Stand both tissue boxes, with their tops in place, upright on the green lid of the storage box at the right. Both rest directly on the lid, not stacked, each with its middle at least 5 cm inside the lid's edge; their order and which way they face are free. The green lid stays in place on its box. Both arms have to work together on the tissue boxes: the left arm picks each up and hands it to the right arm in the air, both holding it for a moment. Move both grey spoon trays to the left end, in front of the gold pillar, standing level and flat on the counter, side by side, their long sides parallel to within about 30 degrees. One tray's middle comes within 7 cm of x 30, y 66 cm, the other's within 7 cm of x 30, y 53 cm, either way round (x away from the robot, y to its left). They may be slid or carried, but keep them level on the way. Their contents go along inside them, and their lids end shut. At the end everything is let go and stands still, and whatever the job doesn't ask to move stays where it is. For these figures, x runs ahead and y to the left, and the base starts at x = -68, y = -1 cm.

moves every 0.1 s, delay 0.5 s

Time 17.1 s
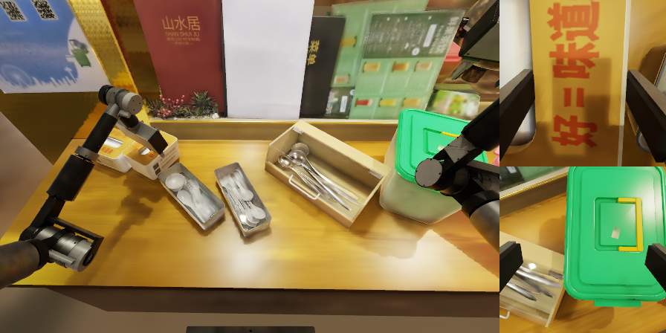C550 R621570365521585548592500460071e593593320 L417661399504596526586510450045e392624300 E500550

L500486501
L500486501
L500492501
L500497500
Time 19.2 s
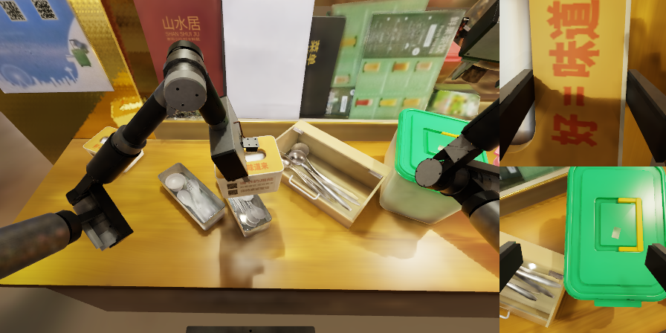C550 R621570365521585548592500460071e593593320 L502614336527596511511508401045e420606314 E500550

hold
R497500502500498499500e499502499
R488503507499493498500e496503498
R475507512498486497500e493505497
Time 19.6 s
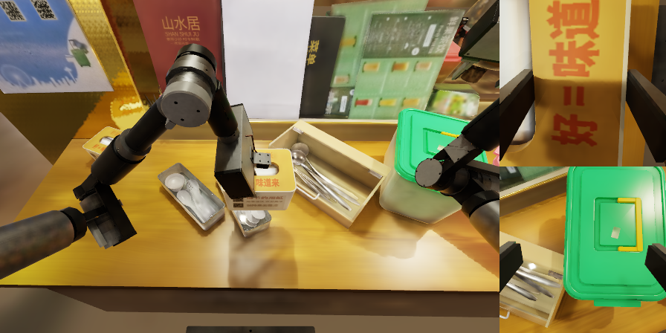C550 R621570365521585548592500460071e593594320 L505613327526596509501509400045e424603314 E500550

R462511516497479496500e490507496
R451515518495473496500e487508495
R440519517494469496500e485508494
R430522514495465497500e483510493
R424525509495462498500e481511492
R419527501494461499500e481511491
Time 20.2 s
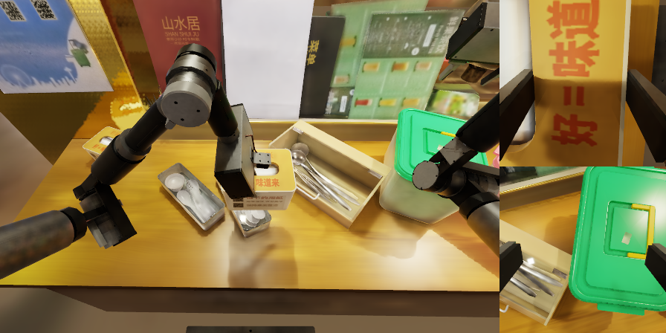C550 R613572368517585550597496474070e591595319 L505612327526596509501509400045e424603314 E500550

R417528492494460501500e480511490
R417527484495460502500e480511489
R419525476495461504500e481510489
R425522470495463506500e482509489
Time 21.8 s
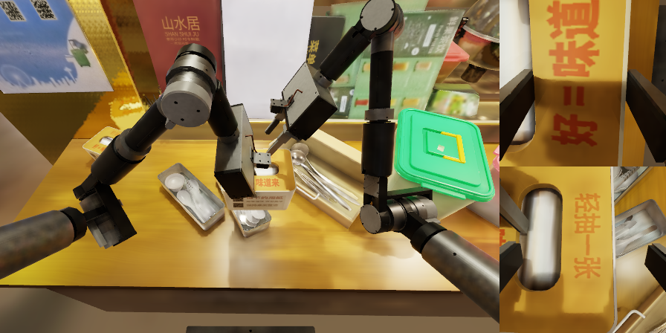C550 R512600349447584492500510600070e567609306 L505612327525596509501509400045e424603314 E500550

L504490500
L505488500
L505489500e498482509
L505489500e495480510
L503487502501501501490
L502488501
L501488501
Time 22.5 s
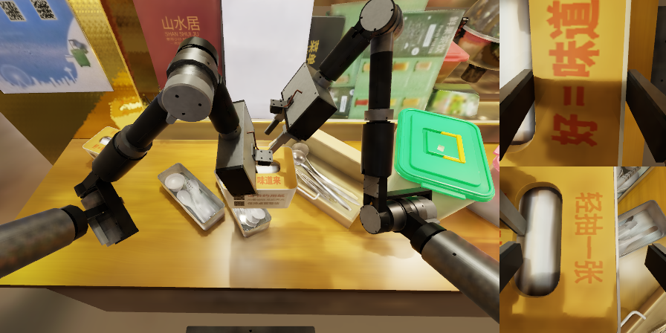C550 R512600349447584492500510600070e567609306 L506610327525596509501509400045e425601315 E500550

L501489500
L501490500e496488505
L500495500e495491504
L499498501
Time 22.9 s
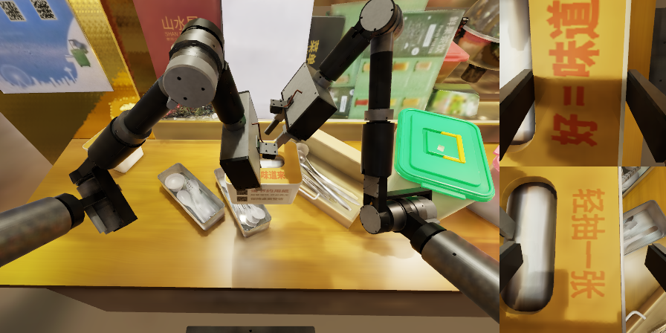C550 R512600349447584492500510600070e567609306 L507605327525596509500510400045e425595318 E500550

hold
hold
hold
R500500501500500500460
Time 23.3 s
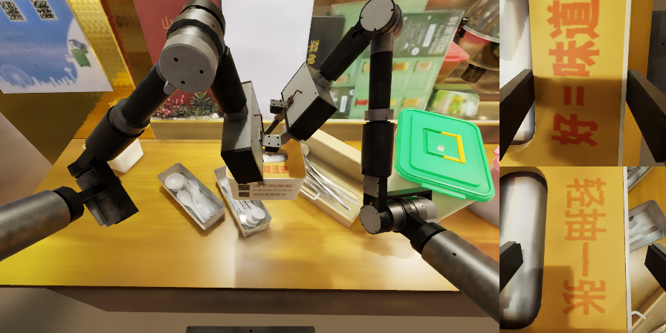C550 R512600349447584492500510600070e567609306 L508601327526596509500510400045e426591319 E500550

R500500500500500500460
R500499500500500500460
R500500500500500500460
R500500500500500500460
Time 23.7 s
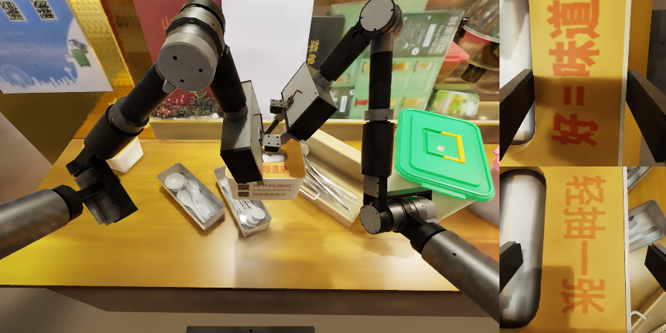C550 R512600349447584492500510600070e567609306 L508601327525596509500510400045e426590320 E500550

hold
hold
hold
hold
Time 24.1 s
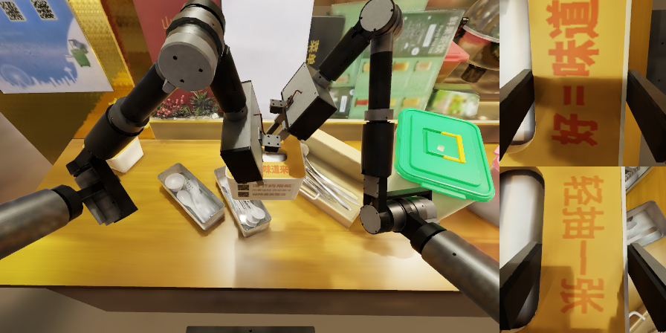C550 R512600349447584492500509600046e567609306 L508601327525596509500509400046e426590320 E500550

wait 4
L500500500500500500525
L500500500500500500525
L500499500500500500514
hold
hold
hold
L499494500
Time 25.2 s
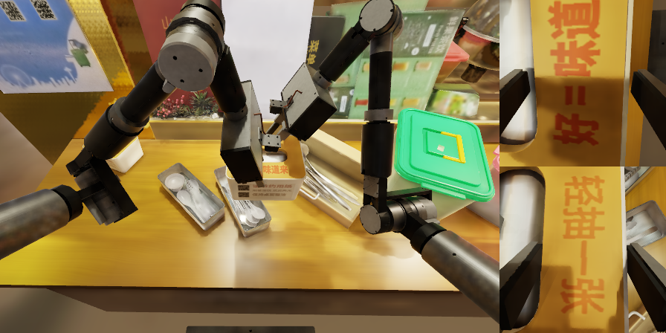C550 R512601349447584492500509600046e567609306 L508601327525596509500510400063e426590320 E500550

L498489500
L498486500
L498486500
L498486501
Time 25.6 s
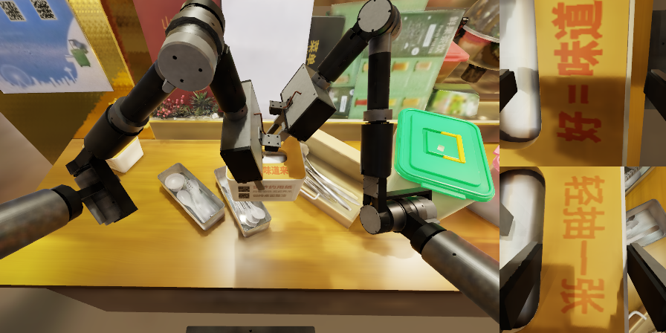C550 R512601349447584491499510599046e567609306 L508601327525596509500510400070e426590320 E500550

L498486500e497486505
L499492500e496490504
L500497501
hold
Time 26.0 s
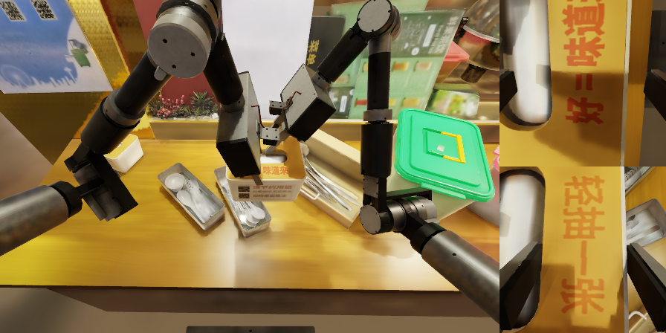C550 R512601349447584491499510599046e567609306 L507596328526596510499510401070e426588320 E500550

hold
hold
R511501512499507499490e507499503
R544505544498524497490e524500509
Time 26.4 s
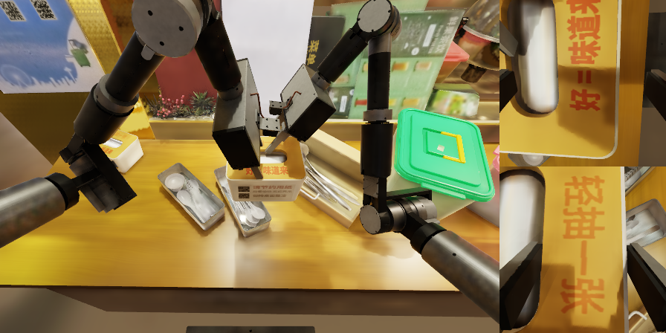C550 R512601349447584491499510599046e567609306 L507591327526596510499511401070e426583322 E500550

R592508579498545496490e547501514
R642507597498561496490e567500516
R595503557499537498490e544499509
R618499549500542498490e549497506
R693495558500568498490e574494505
R632494530501542499490e551495502
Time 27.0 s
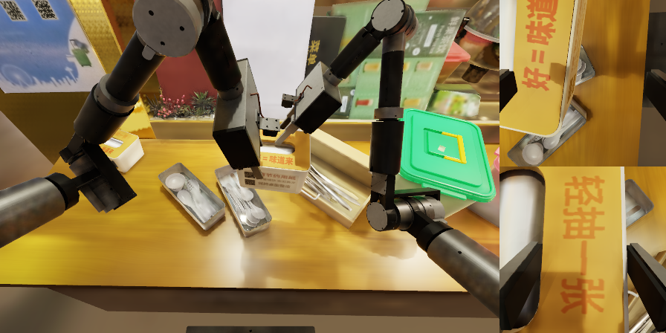C550 R525603362449586503526512596045e574609308 L507591327526596510499511401070e427583322 E500550

R628490508503538499490e547494497
R677482498505555499490e562491494
R612487492503533500490e540493495
R580489485503523500490e529494495
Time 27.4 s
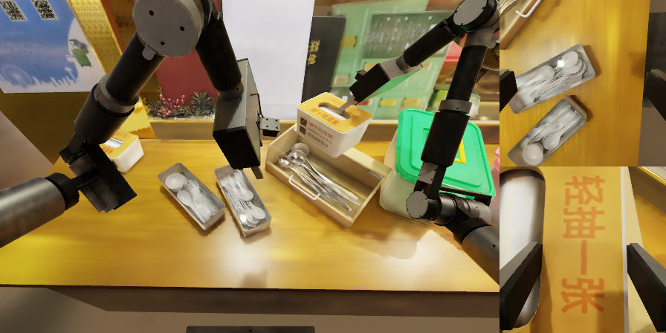C550 R582605393469588536587511547045e597609312 L507591327526596510499511401070e426583322 E500550

R574489484503523499490e525495495
R537493490501511499490e513496497
R505498499
hold
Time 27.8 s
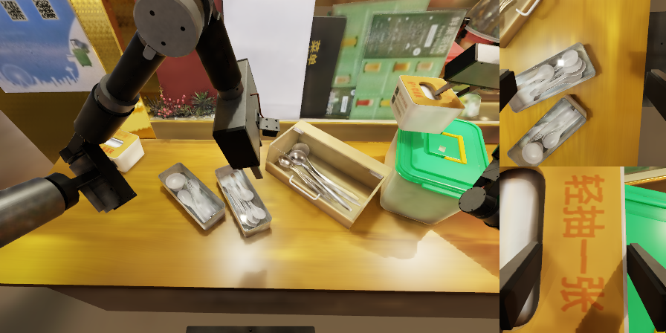C550 R647600397502586551598510480045e621606311 L507592327526596510499511401070e427583322 E500550

hold
hold
hold
L499499505500497499500e498501500
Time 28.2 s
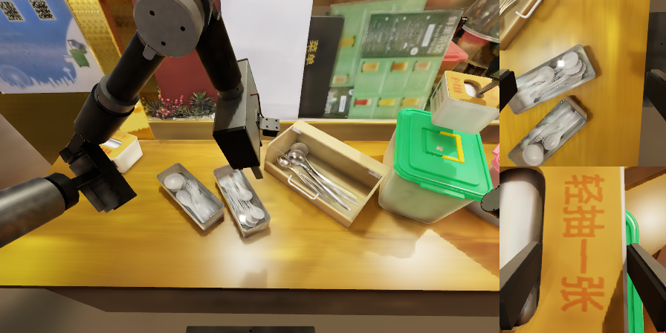C550 R668597392514585551591510459046e629605310 L507592327526596510499511401070e426583322 E500550

L497498521498489496500e495505499
L493497543497478493500e491509499
L484499562496467490500e487513498
L471503578494459488500e483517497
L454510591493452488500e481519496
L434519597492446488500e479521494
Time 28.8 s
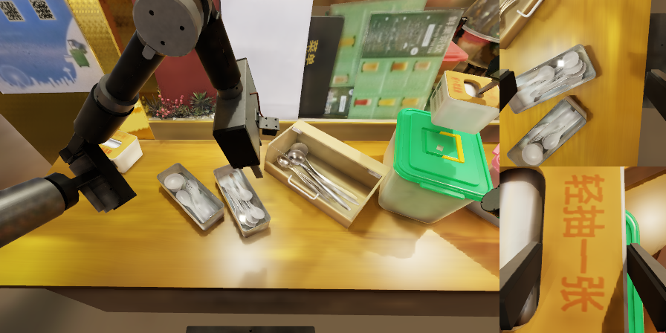C550 R668597393514585551591510459046e629605310 L507591329527596511503510401070e426584322 E500550

L413530595491443489500e478523492
L395542585491442491500e477524491
L380552571491442493500e476524489
L370562553491443495500e477523488
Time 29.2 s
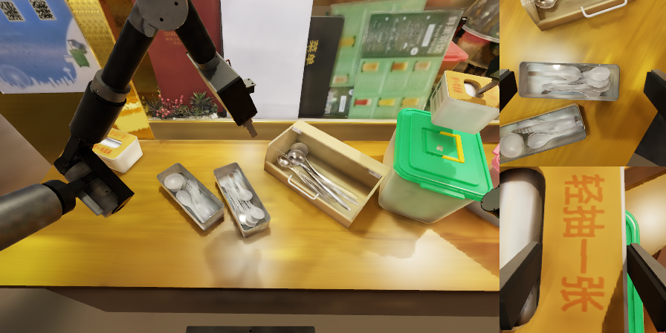C550 R668597393514585551591510459046e629605310 L497592360534592521556499417070e420590320 E500550

L369566531491446497500e479523487
L374567511492451500500e481520487
L386563496493457502500e482518487
L401555485493464503500e485515489
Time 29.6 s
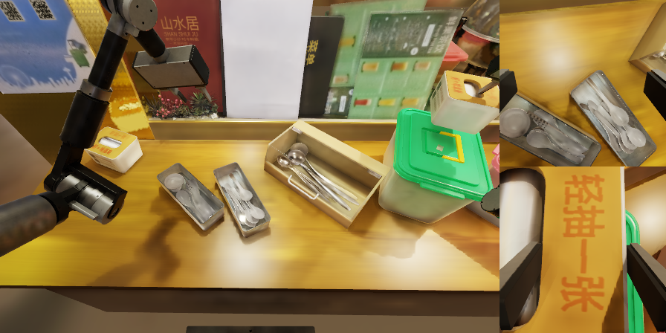C550 R668597393514585551591510459046e629605310 L457606399521591536598480492070e410600317 E500550

L421545480494472503500e488511490
L443533481496480502500e491509492
L468519488498488501500e495505495
L490507496499496501500e499501498
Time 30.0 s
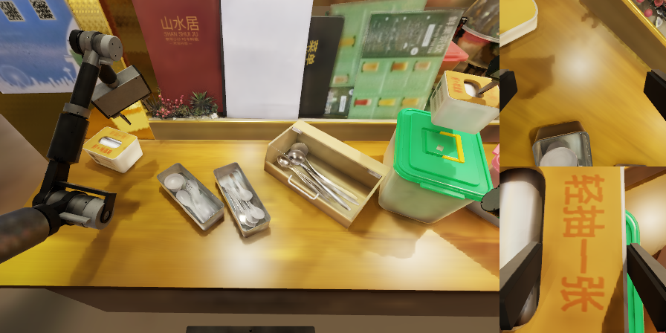C550 R668597393514585551591510459046e629605310 L401634411495595532572481567070e402609312 E500550

L498500499
hold
hold
hold
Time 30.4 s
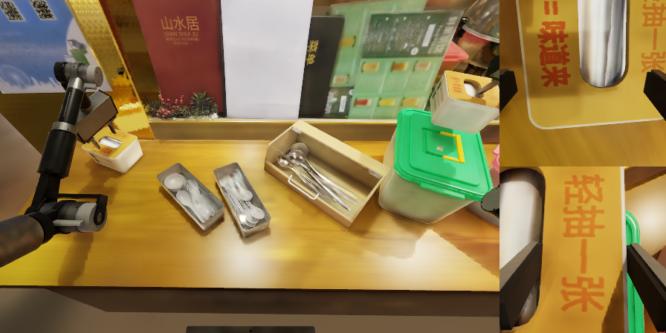C550 R668597393514585551591510459046e629605310 L371652404481596520541489591070e397614308 E500550

R500505500 L497505500
R499510500 L493509500
R499511500 L493511498
R499512500500499501490 L493511498500499499500
R500511500 L494512499
R500511500 L495512499
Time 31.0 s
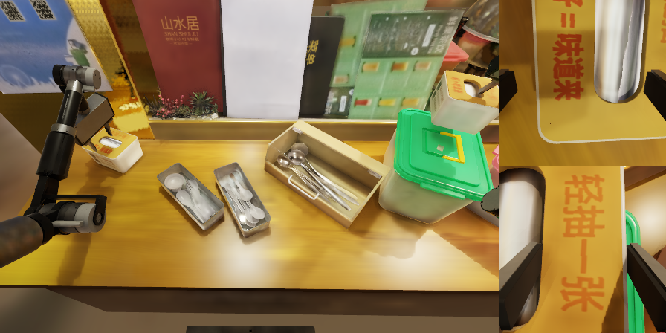C550 R668597393514585551591510459046e628605309 L369653403480596519539490592070e396615307 E500550

R500511500 L498512499
R500511500 L500513500
R500509500e504507494 L500510500
R499506500e505505494 L500507499
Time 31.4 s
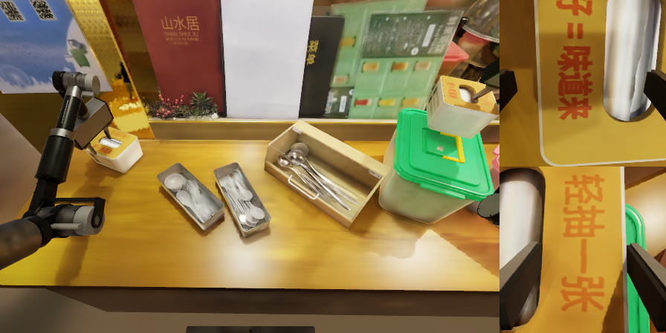C550 R667602393513585551591510460046e628608308 L366658403480596519538489592070e395616306 E500550

R501503499 L500503499
hold
R500500500500500500525 L500500500500500500460
R500499500500500500525 L500500500500500500460
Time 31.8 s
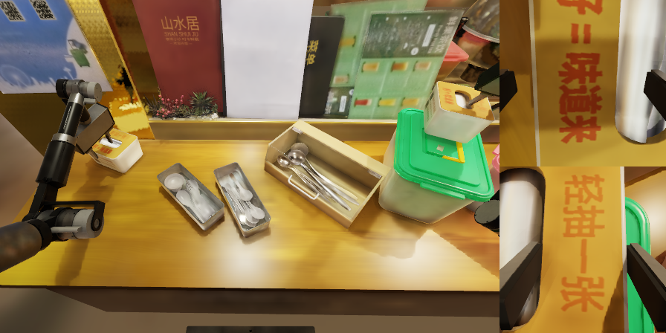C550 R667607393513585552591511460046e628611306 L365663403480596519539489592070e395618305 E500550

R500499500500500500514 L500500500500500500460
L500499500500500500460
L500499500500500500460
hold
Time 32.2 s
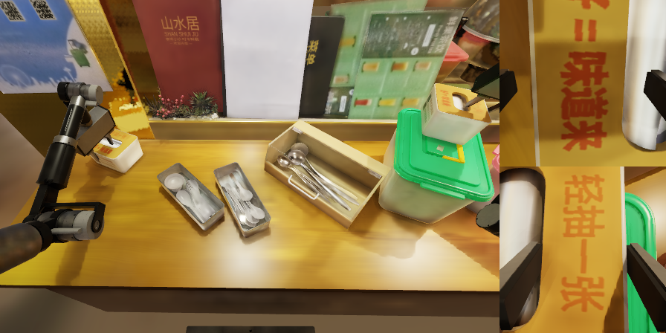C550 R667608393513585552591511460050e629612305 L365664403480596519539490592058e395618305 E500550

R500496499 L500495500
R499493499 L500489499
R499491499 L500488497
R499491499 L500489495
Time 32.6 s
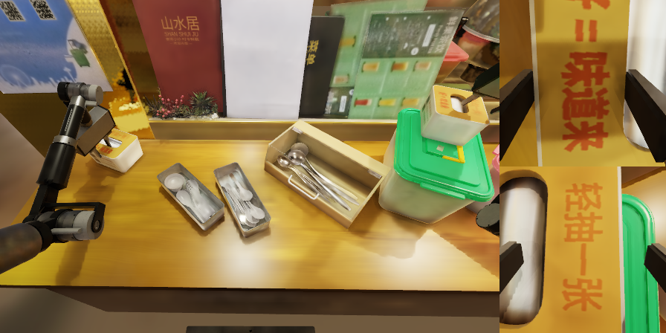C550 R667608393513585552591511460070e629612305 L365664403480596519539490592045e395618305 E500550

R500491499 L500490493
R500491499 L500491492
R499491499 L500491492
R499491499 L500491493
R500491498 L500491493
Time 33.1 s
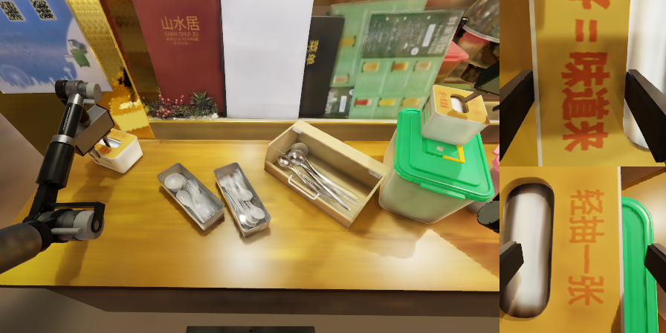C550 R666605393512584552591511460070e629611306 L365662401481597518539491592045e395619304 E500550

R500491499 L500491492
R499491499e507496500 L500491492
R499491499e507496500 L499491492
R501495499 L499494496
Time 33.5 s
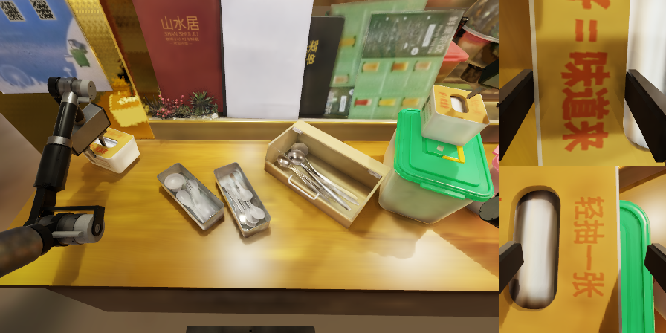C550 R666601392512584552591511460070e629609307 L365658397481596518539491592045e395620303 E500550

R500498500 L500498500
hold
hold
L504498501500502500490e501499500
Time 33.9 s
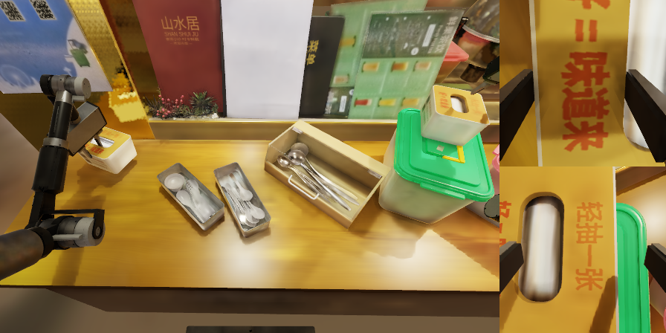C550 R666597392513584553591511460070e631607308 L364655394481596518539491592045e395621302 E500550

L518495505500507499490e504498502
L536491510500515498490e507495505
L553487514500522497490e510493507
L567484514499528496490e513491509
L580479511499534497490e515489510
L591475507501539497490e518488510
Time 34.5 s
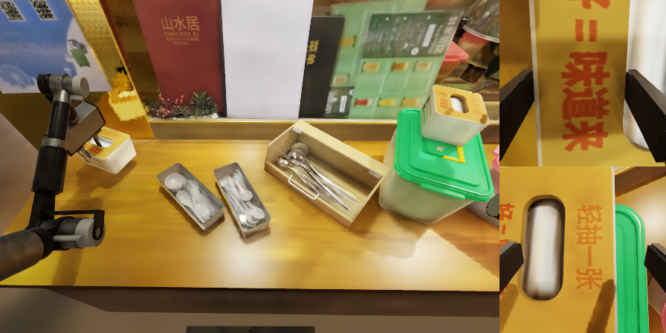C550 R666597392513584553591511460070e631606308 L366654393481597518540491591045e395622302 E500550

L598472500501543497490e520487511
L602469491501547497490e521484511
L603467482503548498490e522483511
L601467473503549499490e523483510
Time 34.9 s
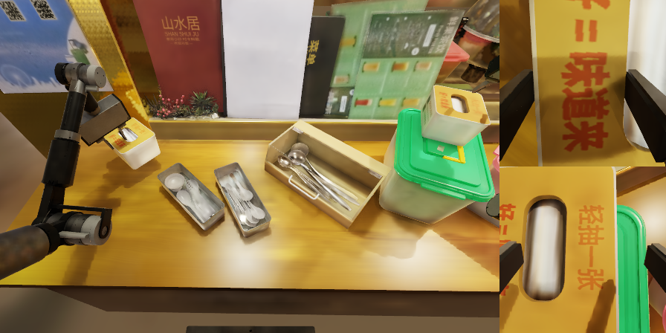C550 R666597392513584553591511460070e631606308 L391648399494597522571489570045e400619305 E500550

L595469464503550499490e524481510
L587470456504549500490e523482508
L579472450504548500490e523482507
L568475448504545500490e522482506
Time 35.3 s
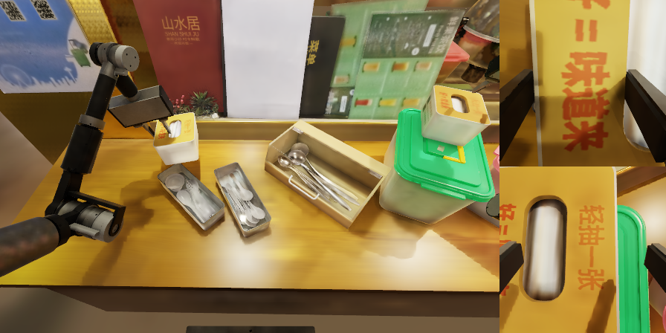C550 R666597392513584553591511460070e631606308 L434636397514597520598484509045e408613310 E500550

L557479448504541501490e520484505
L546483451503538501490e518484504
L536486456502532501490e516486503
L526489464502525501490e513489502
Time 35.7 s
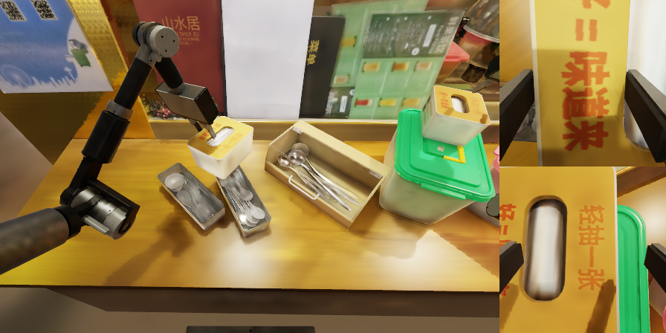C550 R666597392513584553591511460070e631606308 L474623380527596508576484437045e418605314 E500550

L518492474502519500490e509492501
L509496485501511500490e505496500
L503499495500503500490e502498500
hold
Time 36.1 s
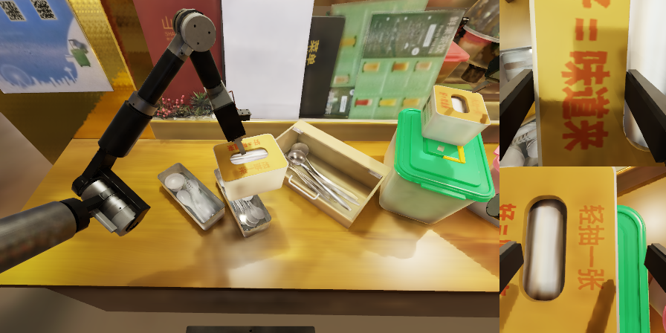C550 R666597392513584553591511460070e631606308 L498615358528596494524487404045e426599316 E500550

hold
hold
hold
R488500502500497499500e496502500
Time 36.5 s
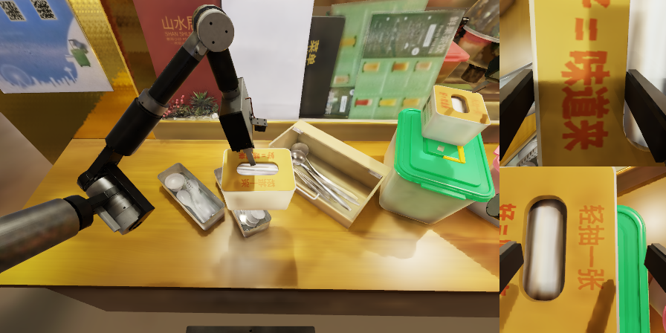C550 R666597392513584553591511460070e631606308 L504613349526596490501489401045e429596316 E500550

R453501508500487499500e485506502
R409503512500474498500e472510504
R369505507500462497500e459514503
R339506493501453496500e449517502
R324507470502447495500e443518498
R398505476501469497500e466510498
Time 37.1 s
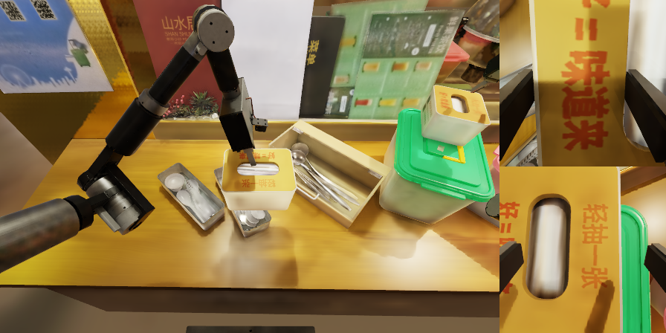C550 R661596392511584553593510464070e629607308 L505613349526596490501489401045e430596316 E500550

R400504461502467497500e465509495
R355503426504448496500e448512491
R409502449502468497500e465507494
R425501443503469498500e467505492
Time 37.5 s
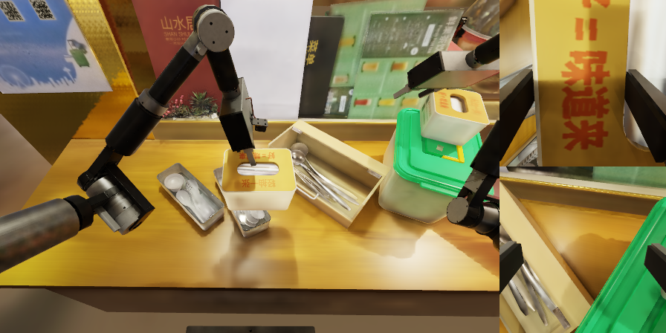C550 R601599391482584552597505526070e612613309 L504613349526596490501489401045e430596316 E500550

R402501410505454497500e456508487
R413501405505456497500e455506486
R443499424504466498500e466503488
R469499455503480499500e480501492
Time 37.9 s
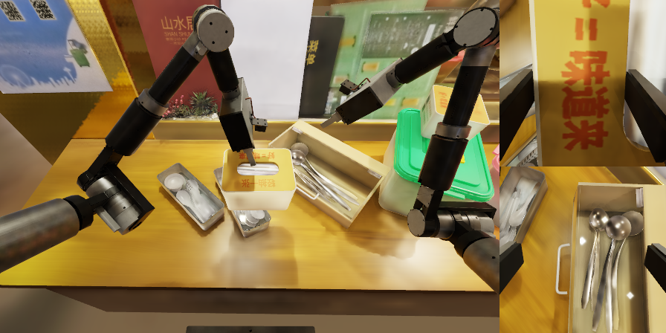C550 R551600369459584537565498576070e593618306 L504613349526596490501489401045e429596316 E500550

R489499484501493500500e493500497
R498499497
hold
hold
